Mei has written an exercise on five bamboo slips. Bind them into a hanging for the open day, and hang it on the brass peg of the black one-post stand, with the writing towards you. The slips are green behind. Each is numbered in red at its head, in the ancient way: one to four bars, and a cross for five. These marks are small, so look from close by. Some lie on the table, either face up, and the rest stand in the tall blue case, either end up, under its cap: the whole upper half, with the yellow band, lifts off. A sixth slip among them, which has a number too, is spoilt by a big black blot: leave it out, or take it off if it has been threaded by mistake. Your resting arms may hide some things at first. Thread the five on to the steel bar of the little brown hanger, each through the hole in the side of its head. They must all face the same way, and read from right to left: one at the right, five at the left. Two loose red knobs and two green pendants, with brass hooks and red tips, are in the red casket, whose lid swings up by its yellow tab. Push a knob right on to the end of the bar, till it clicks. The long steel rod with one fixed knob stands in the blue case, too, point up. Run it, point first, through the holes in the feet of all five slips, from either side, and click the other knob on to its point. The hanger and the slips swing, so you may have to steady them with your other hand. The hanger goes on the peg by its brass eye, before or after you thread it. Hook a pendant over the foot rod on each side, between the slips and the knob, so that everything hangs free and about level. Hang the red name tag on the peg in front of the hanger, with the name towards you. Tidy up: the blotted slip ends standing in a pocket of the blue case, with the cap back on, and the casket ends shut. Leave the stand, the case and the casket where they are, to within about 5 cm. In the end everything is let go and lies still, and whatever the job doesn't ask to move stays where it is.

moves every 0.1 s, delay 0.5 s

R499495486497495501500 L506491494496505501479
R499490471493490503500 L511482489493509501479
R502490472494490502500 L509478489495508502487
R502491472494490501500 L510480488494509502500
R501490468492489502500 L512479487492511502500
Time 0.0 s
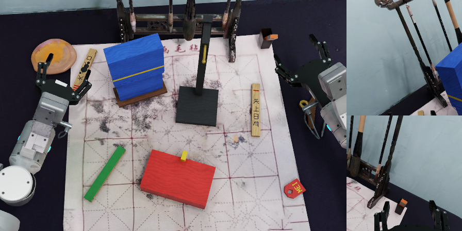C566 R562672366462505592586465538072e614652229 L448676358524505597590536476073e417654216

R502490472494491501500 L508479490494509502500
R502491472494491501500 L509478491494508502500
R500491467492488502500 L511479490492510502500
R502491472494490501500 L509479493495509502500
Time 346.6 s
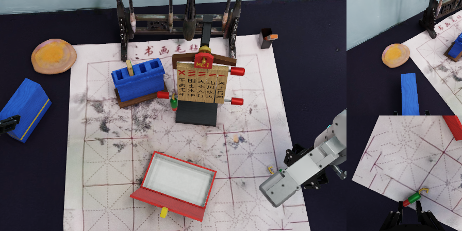C566 R559694303487599498445495583022e626589264 L418679331527577558590501457051e387607216

R497500504500517498500
R498500505500517498500
R497500503499518498500
R498500504499518497500
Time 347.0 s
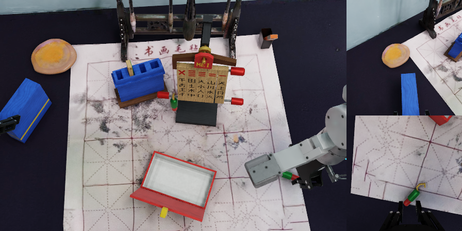C566 R559694304491600500470498595022e625591265 L418679331527577558590501457051e387607216

R497500504499518498500
R497501504500518498500
R498501503500518498500
R497501501499510499500
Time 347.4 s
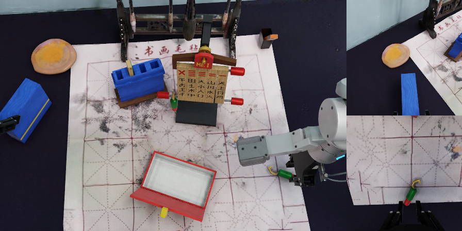C566 R560694305495600501497499600022e624594266 L418679331527577558590501457051e387607216

R498500502
R499499502
R499498502
R499499502
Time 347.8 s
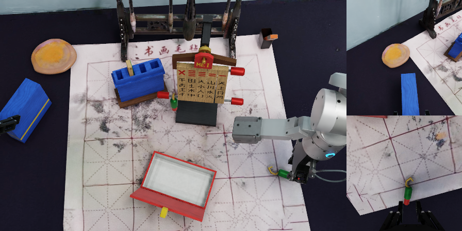C566 R560694306499600501525500597022e622598267 L418679331527577558590501457051e387607216

R499499502
R499499502
R499499502
R499499502
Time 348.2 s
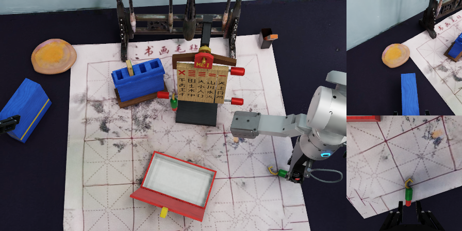C566 R559694306500600499530501595022e621600267 L418679331527577558590501457051e387607216

R499499502
R499499502
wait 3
R500507500
R500513500501501501500
R500515497
R500513497e497500502
R500510498499501500500e496496504
R502507500
R501507500
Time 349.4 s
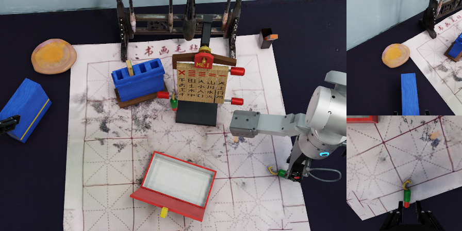C566 R559696307500600501530499595022e621600268 L418679331527577558590501457051e387607216

R500508499
R500509498e496495504
R500507499e495491505
R502501501
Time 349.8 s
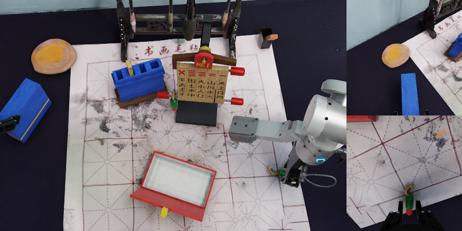C566 R559700306499600500531500595022e620601268 L418679331527577558590501457051e387607216

hold
R501500500500501500478
R500500500500501500478
R500501500500500500486
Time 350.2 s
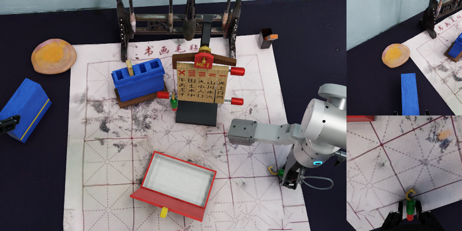C566 R559703306499600500531501595022e619601269 L418679331527577558590501457051e387607216

R501501499500500500486
R501501499500500500486
R501501498
R500501498
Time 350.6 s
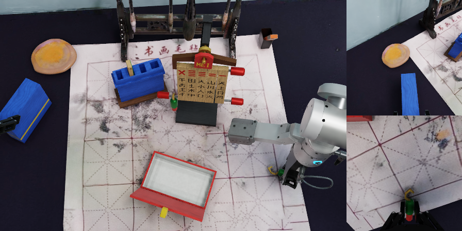C566 R559703306499600500532500595015e619600269 L418679331527577558590501457051e387607216

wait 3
R499486500500500502490
R498471502501500504490
R494474511505500510490
R491486515507500516490
R493493513506501517490e519496481
R493495513506501517490e517498482
R494495513506501517490
